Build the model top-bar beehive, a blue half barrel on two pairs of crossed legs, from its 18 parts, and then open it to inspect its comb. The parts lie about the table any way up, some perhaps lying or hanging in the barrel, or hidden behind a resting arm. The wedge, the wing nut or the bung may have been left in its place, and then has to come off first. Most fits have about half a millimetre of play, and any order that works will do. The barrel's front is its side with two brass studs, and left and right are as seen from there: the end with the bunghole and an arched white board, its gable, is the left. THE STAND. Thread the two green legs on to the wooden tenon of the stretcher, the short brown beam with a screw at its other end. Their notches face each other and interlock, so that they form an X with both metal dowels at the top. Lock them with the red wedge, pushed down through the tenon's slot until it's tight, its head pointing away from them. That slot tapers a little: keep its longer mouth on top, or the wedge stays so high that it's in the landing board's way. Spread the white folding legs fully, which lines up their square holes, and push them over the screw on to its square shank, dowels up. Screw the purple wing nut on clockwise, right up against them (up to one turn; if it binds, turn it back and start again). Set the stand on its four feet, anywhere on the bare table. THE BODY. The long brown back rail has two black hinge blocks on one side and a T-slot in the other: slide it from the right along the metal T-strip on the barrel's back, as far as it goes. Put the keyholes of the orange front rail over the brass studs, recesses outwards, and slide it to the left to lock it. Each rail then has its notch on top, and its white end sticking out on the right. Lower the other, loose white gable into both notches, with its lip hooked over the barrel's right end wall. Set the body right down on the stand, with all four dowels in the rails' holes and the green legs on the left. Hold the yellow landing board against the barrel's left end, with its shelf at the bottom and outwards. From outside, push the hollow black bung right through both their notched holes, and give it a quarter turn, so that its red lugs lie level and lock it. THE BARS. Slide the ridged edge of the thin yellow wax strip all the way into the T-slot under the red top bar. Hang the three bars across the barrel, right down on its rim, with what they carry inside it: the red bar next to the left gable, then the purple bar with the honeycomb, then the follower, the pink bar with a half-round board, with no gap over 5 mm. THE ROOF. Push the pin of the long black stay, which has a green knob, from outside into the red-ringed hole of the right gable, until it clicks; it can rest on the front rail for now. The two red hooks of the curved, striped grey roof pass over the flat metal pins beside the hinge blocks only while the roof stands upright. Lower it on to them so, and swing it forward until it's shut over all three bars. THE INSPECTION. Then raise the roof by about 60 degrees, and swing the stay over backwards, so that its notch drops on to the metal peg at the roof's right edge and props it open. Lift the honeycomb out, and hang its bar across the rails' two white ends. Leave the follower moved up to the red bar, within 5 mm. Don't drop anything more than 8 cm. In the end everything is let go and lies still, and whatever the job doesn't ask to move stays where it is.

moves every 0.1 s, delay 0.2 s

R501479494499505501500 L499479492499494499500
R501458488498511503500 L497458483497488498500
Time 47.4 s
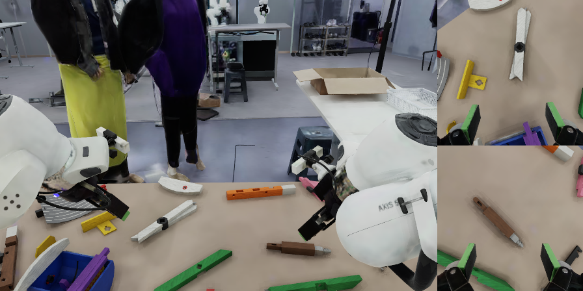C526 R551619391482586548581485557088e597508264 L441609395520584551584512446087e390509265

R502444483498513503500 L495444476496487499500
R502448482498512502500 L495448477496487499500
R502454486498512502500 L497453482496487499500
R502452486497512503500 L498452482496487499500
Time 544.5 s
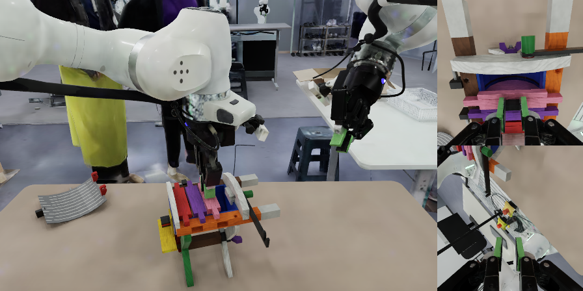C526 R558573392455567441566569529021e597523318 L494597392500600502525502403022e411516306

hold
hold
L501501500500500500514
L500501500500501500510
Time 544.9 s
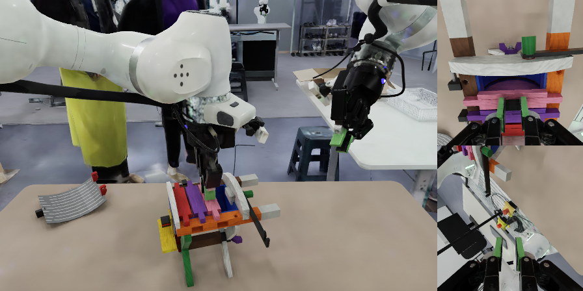C526 R558573392455567441566569529021e597523318 L494598392500600502525502403022e411516307

L500501500500500500510
L500500500
hold
hold
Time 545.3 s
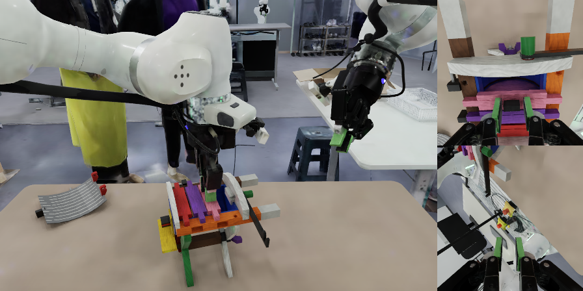C526 R558573392455567441566569529021e597523318 L494598392500600502525502403032e411516307

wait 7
L500492500
L500485500
L499480499
L500481498
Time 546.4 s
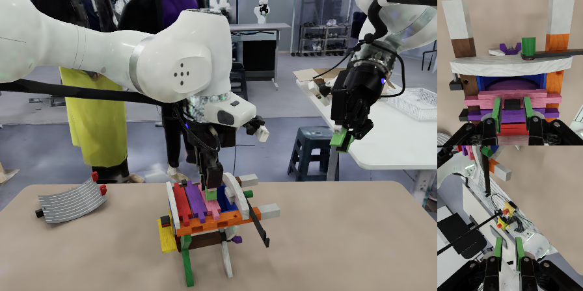C526 R558572392455567441566569529021e597523318 L494595392500600503525503403032e411515306

L501490499
L501497499
L500502499
hold
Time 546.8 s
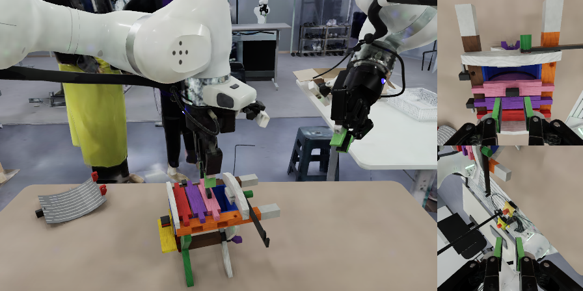C526 R558572392455567441566569529021e597523318 L494590392500600503525503403032e411515305

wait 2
L489500509499499500500
L477499519499497501500
L470498524499497502500
L474499521499497502500
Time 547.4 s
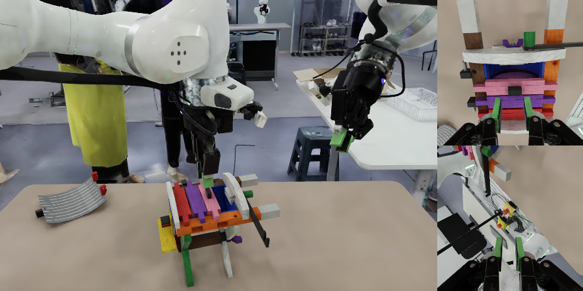C526 R558572392455567441566569529021e597523318 L489590396499600502528502404032e410515306

L475501520500497503500
L473502523500497502500
L473502523499497502500
L473502522499497502500
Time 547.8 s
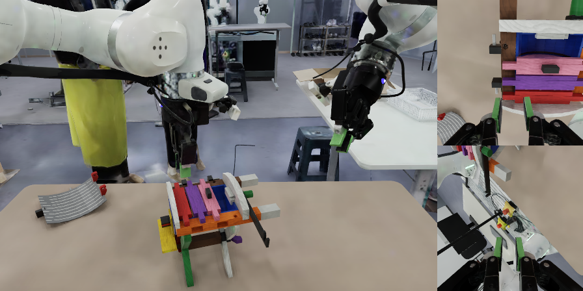C526 R558572392455567441566569529021e597523318 L477590405496600502532503405032e409516309

L473502522499497502500
L473503522500497502500
L473504522499497502500
L474505521499498503500
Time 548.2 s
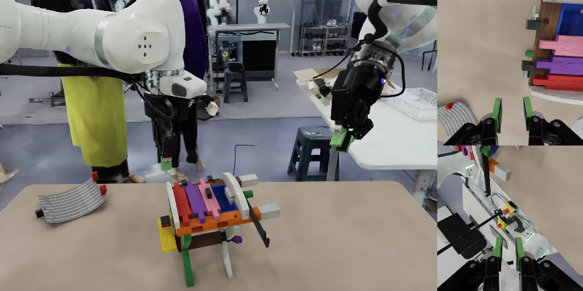C526 R558572392455567441566569529021e597523318 L465591414494600500537503407032e407518314

L474505522499498502500
L473506522500497502500
L473506521500497502500
L474507521499497502500
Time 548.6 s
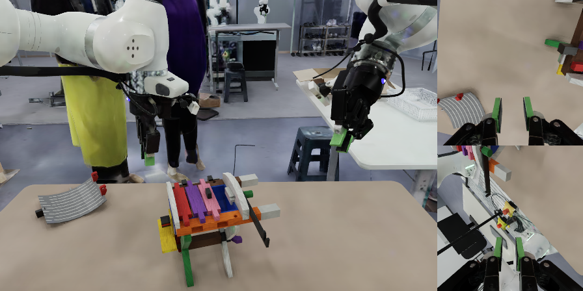C526 R558572392455567441566569529021e597523318 L454594423491600499541503409032e406521319

L475508521499497502500
L473509522499497502500
L474511521500497503500
L475511520499497503500
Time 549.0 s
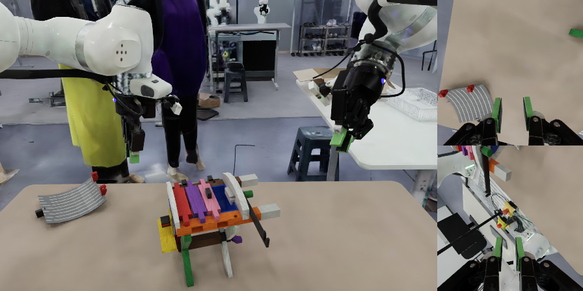C526 R558572392455567441566569529021e597523318 L442598432488599498545504411032e404525325

L475513520499497502500
L475515520499497502500
L475517519500497502500
L478518519500497502500
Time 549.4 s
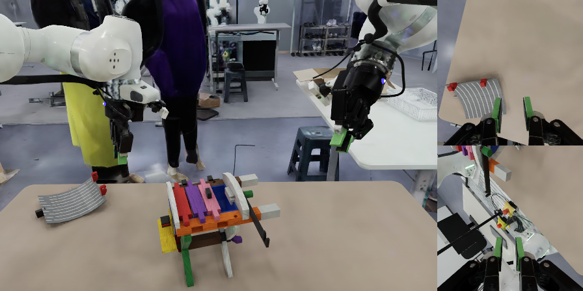C526 R558572392455567441566569529021e597523318 L431603440485599496549504413032e403530331

L479521517500497502500
L481523515500497502500
L485523512500498502500
L490515509
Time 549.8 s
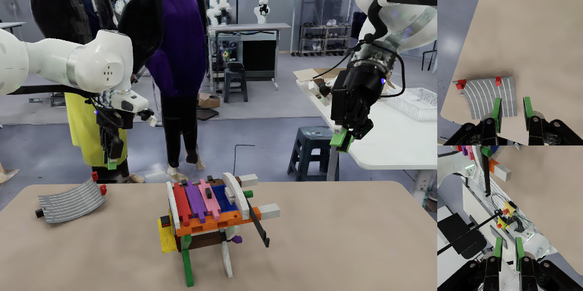C526 R558572392455567441566569529021e597523318 L422612447482598495553505415032e402535336

L493512505500499501500
L495512503
L495514502500498501500
L496512502
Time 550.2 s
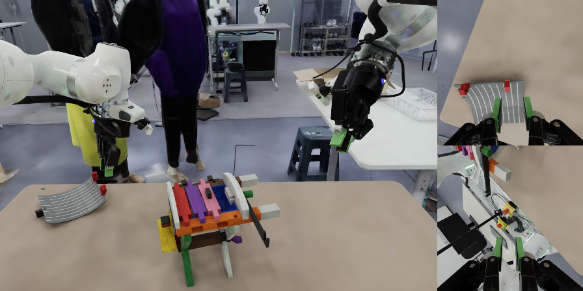C526 R558572392455567441566569529021e597523318 L419618449481598495554506416032e402538339

L497508502
L498507502
L497508502
L497508502
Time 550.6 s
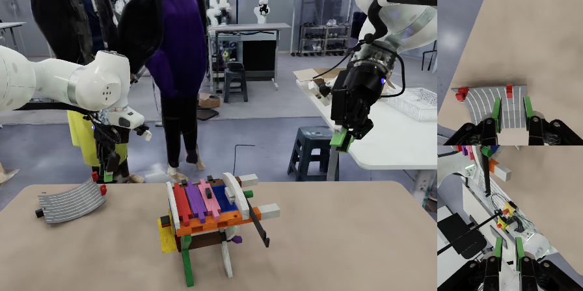C526 R558572392455567441566569529021e597523318 L418622450481598494555506417032e401539340

L497507501
L499504501
L499502501
hold
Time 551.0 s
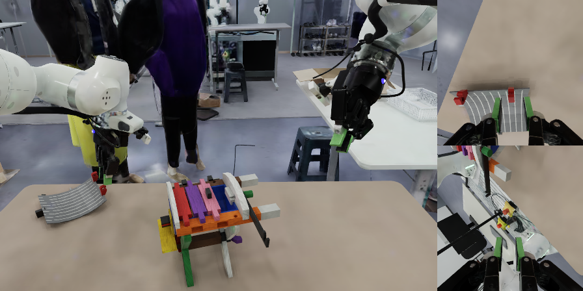C526 R558572392455567441566569529021e597523318 L417625450481598494555506417032e401539340

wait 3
L497507499
L495513497499499500500
L495512497
L498508499
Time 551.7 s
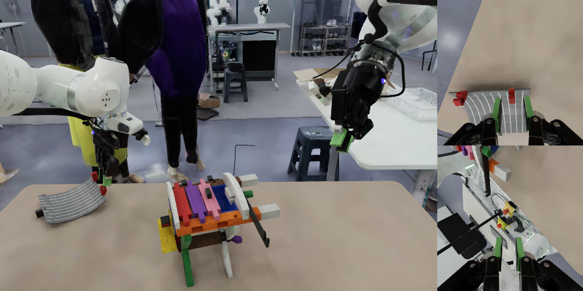C526 R558572392455567441566569529021e597523318 L415628450480598494555506417032e401540341

L499506499
L498508498
L499506499
L500505499
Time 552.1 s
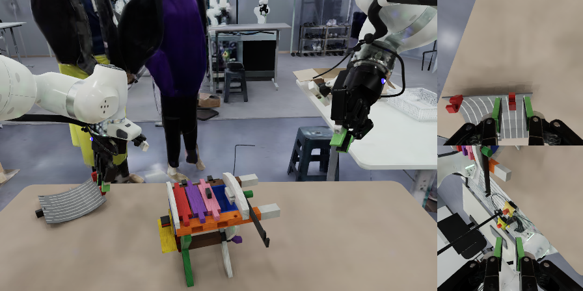C526 R558572392455567441566569529021e597523318 L414631449481598493556506417032e400540341

L500506499
L499508499
L498507499
L499503499
